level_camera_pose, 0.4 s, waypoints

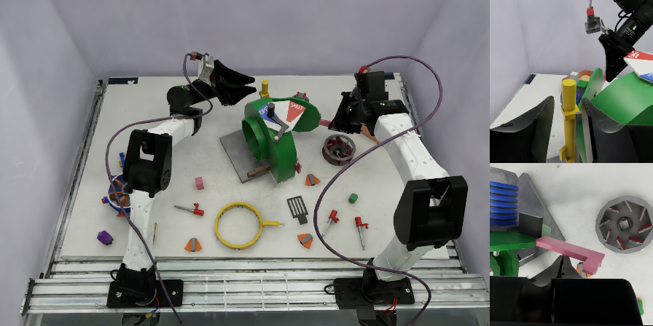R 234 795 592, -22 76 62, 91 38 -14, 0. L -2 707 672, 94 -33 10, 11 0 -99, 31. Camera 971, -2 86 51, 100 2 0
R559699398478576562591538486000 L500677418594467510511500401031

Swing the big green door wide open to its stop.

R563698417474562574595531508000 L500677418594467510511500401032
